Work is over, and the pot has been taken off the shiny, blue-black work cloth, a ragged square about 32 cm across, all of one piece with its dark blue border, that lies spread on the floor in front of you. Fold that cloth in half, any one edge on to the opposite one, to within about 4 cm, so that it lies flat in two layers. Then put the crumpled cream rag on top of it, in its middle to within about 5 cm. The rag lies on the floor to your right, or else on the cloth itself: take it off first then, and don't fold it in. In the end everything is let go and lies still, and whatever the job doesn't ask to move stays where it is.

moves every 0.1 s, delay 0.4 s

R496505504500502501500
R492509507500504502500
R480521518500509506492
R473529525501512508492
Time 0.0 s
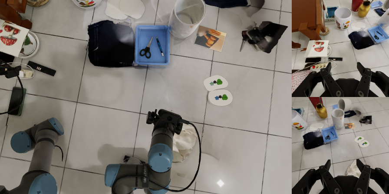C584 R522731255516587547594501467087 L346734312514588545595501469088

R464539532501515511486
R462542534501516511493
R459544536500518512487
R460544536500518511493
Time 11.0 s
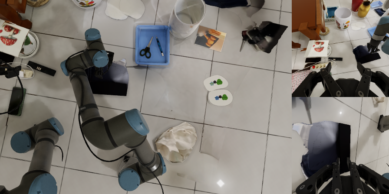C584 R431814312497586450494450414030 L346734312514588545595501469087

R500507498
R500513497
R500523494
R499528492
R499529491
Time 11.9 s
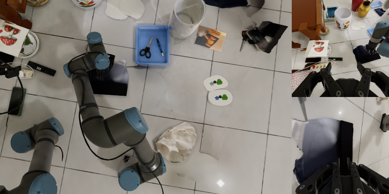C584 R431824309497586450494450414030 L346734312514588545595501469087

R499510495
R499506492
R498503489
R498500487
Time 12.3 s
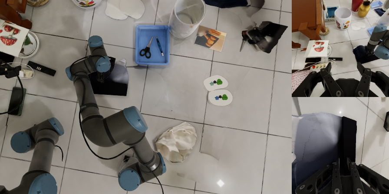C584 R431829308497586450494450414030 L346734312514588545595501469087

R498499488
R499498489
R499498489
R499499493500500500470
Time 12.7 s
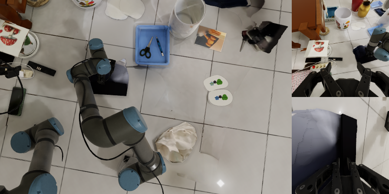C584 R431831305497586450494449414030 L346734312514588545595501469087

R499500496500500500470
R499500500500500500471
R499501500500500500486
R499500500500500500487
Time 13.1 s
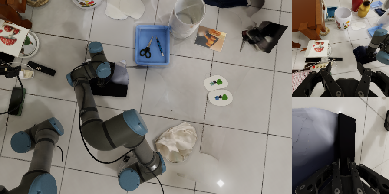C584 R430831300497586450494449414029 L346734312514588545595501469087

R499500500500500500487
hold
hold
hold
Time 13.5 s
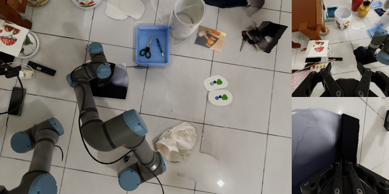C584 R430831300497586450494449414013 L346734312514588545595501469087

hold
hold
hold
hold
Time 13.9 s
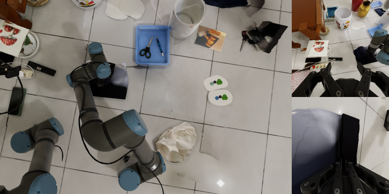C584 R430831300497586450494450414013 L346734312514588545595501469087

hold
R500493500502500500490
R500485500503500500490
R500467501507501500490
R501455503509501500490
R501447507512501499490
R501448510513501499490
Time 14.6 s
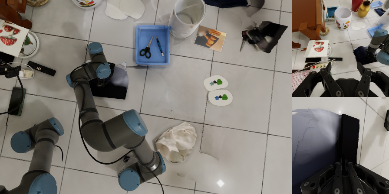C584 R430829300497587451494451413013 L346734312514588545595501469087

R502450517515501499490
R503452523517500499490
R504468535510500499490
R503481543502500500490
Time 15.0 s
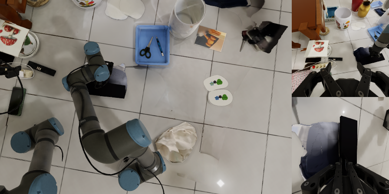C584 R430812303497593463492463407013 L346734312514588545595501469087

R504504547493500501490
R505516545490500501490
R505528541488500501490
R505532539487500501490
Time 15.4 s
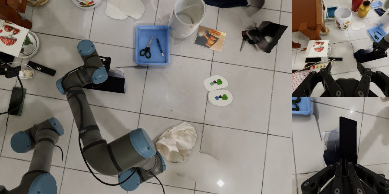C584 R431800314498597475492475403013 L346734312514588545595501469087

R504535531488500501490
R504535526489500501490
R503535519490500501490
R503534517490500501490
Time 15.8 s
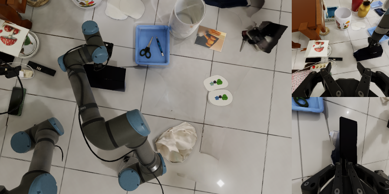C584 R432808330497592462492462408013 L346734312514588545595501469087

R502528513492500501490
R502522510494500500490
R501512505
R501505502
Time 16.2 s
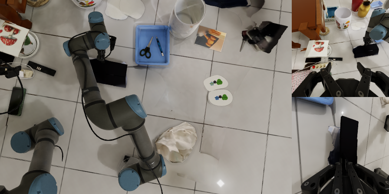C584 R433820338496586450493450414013 L346734312514588545595501469087

hold
hold
hold
R501499500500500500523
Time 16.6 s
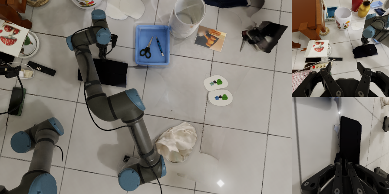C584 R433826341496584445493445417013 L346734312514588545595501469087

R501499500500500500523
R501498500500500500523
R500498500501500501513
R501490499501499500500
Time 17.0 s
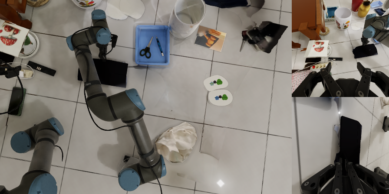C584 R433826341496584445493445417013 L346734312514588545595501469087

R502483498500497500500
R509467489499492500500
R513455481500488500500
R525457464500484500500
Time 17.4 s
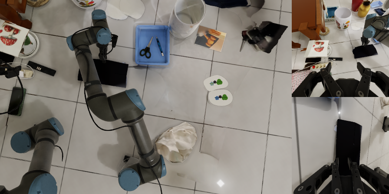C584 R433826340495584445493445417035 L346734312514588545595501469087

R533467454500482500500
R540484444499483500500
R541493443500484500500
R542500441500485500500
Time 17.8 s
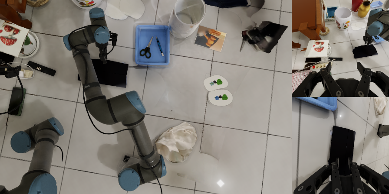C584 R439812334503584445504445417035 L346734312514588545595501469087

R542499442500485500500
R542499442500485500500
R542499442500485500500
R543500442500485500500
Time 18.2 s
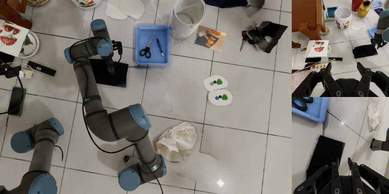C584 R454808313514583446521445420035 L346734312514588545595501469087

R542500442499485499500
R542500442499485499500
R542500442499485500500
R542502442500485500500
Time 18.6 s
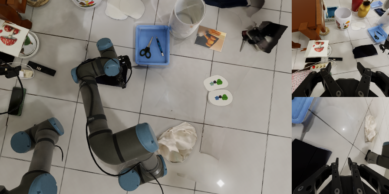C584 R470808291524583450536444425035 L346734312514588545595501469087

R542504443500485500500
R542506443500486500500
R542508443500487500500
R542511442500489500500
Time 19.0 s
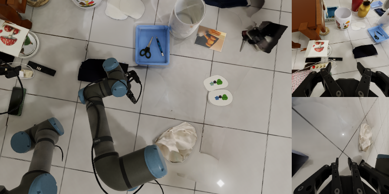C584 R485808270534582455550443434035 L346734312514588545595501469087

R542513443500489500500
R539513447499490500495
R537513450499490500495
R526510464500493500494
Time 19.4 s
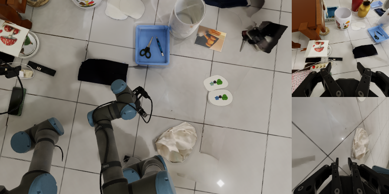C584 R501811249541582461560443443035 L346734312514588545595501469087

R518507475500496500500
R507503490
R504501496
hold
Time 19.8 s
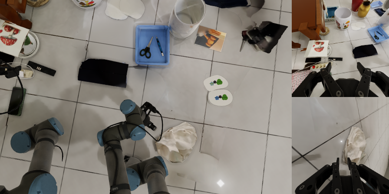C584 R514815230546582466566443452030 L346734312514588545595501469087

hold
hold
hold
R501506499
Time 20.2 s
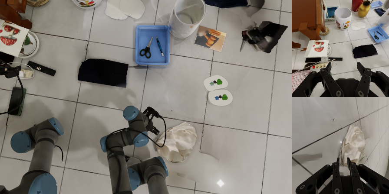C584 R516816228546582466567443452029 L346734312514588545595501469087

R502513497500499500500
R504523494
R505528493500498500500
R505528493
R505524494
R504517496
R503513497
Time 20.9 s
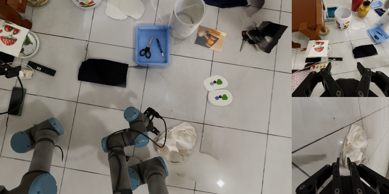C584 R517823227546582467567443453029 L346734312514588545595501469087

R503509497
R504509496
R507505494
R510503493
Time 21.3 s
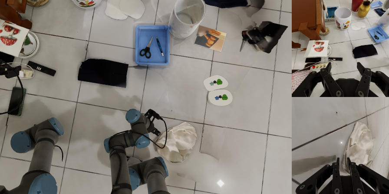C584 R519829225547582467568443453029 L346734312514588545595501469087

R511500492
R511501492
R509500493
R509500494
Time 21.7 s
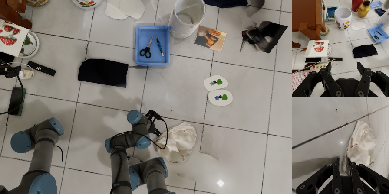C584 R521832224547582467568443453029 L346734312514588545595501469087

R506501496500499499470
R503502497500499499470
R500502499500500500471
R500501499500500500488
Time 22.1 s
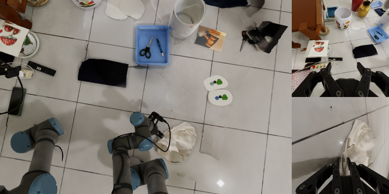C584 R525832221547582467568443453029 L346734312514588545595501469087

R500500499500500500490
R500500499500500500490
R500500499500500500490
hold
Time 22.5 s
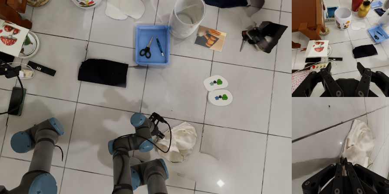C584 R525833221547582468568443454010 L346734312514588545595501469087

hold
hold
hold
hold
R496493502501502501490
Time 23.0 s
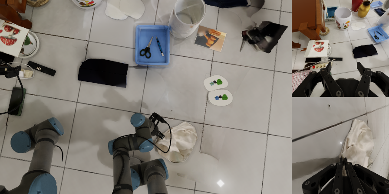C584 R525833220547582468568443454009 L346734312514588545595501469087

R492487503502503502490
R482471507504505504491
R475460508505507506491
R468449512506509507491
R467448511506509508491
R462450513507509508491
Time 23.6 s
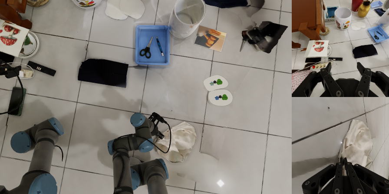C584 R523829221545583468567444451009 L346734312514588545595501469087

R459453513507510508491
R452463516505510506491
R448470518503508504491
R442483520501507501491
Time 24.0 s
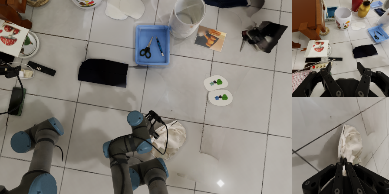C584 R511810225533590470566456439009 L346734312514588545595501469087

R441489520500506500491
R440496519500506500491
R440497520500506500491
R439499520500506500491
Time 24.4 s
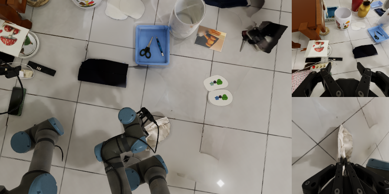C584 R492798232524593472561463430009 L346734312514588545595501469087

R439498521500506500491
R439498521500506500491
R439498522500506500491
R443499528500507500491
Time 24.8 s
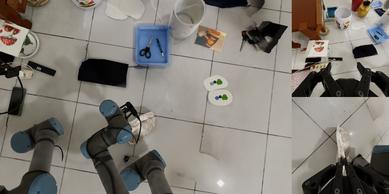C584 R470797239522593470555463425009 L346734312514588545595501469087

R446498534500507500491
R455498544500507500491
R461498549500506500491
R473499556500506500491
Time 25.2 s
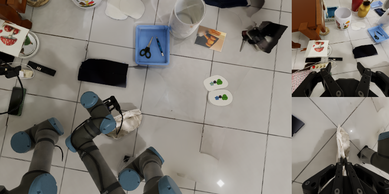C584 R448796247520593469549463421009 L346734312514588545595501469087

R479498559499506500491
R485499561499506500491
R485499561500506500491
R486499561500506500491
